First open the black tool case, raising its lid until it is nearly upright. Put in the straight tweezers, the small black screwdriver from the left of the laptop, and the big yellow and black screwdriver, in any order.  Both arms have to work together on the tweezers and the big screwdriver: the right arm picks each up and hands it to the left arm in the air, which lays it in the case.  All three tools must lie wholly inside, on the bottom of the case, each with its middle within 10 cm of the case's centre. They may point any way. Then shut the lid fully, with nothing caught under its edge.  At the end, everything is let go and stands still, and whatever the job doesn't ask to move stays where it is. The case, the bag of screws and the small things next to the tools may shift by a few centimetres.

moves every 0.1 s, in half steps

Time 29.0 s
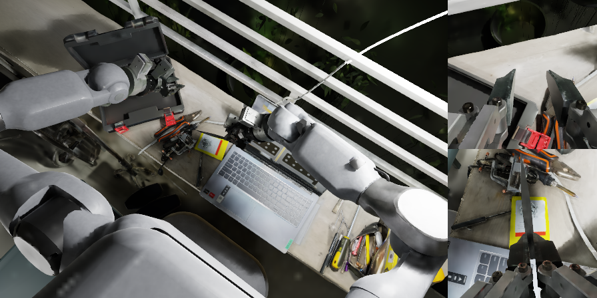C574 R504749325449585515528499596008e591645247 L470741370549578539560502420031e369639293

L551508445494552510500
L550502443494552510500
L548496432496552509500
L548492428496552509500
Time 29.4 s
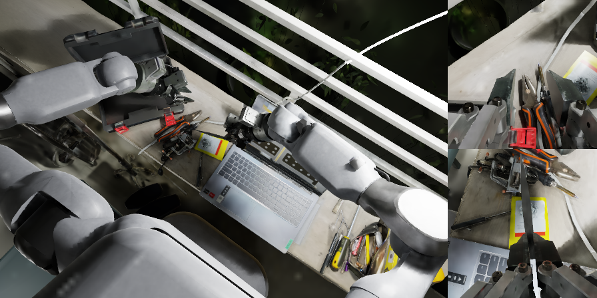C574 R504749325449585516528499596008e591645247 L478742359553583519530503405031e372643296

L544488416495552512500
Re501510495 L544484409496552514500
Re501512495 L540480402499552514500
L539480396498552513500
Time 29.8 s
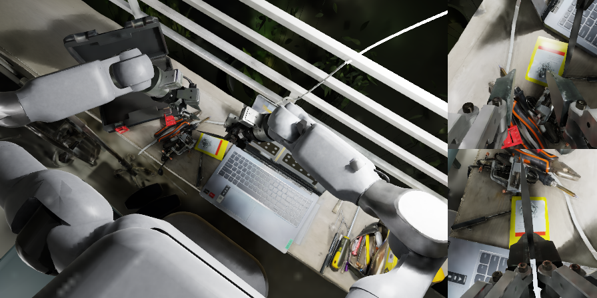C574 R504749325449585515528499596008e591646247 L485740342546589498493502400031e375648299

L530482417498540508500
L521486441499526505500
L511494471500514504500
L507498484
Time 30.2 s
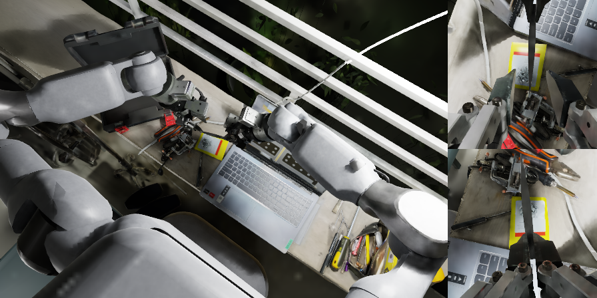C574 R504749325449585516528499596008e591646247 L489737330540591489472501404031e379652302

L503500494
L500502493
L500502493
L500502493
L500500496
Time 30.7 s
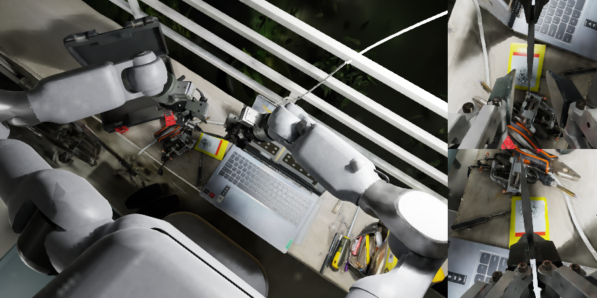C574 R504749325449585516528499596008e591647246 L489737330540591489472500404031e379652302

hold
hold
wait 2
L503510498
L508520498
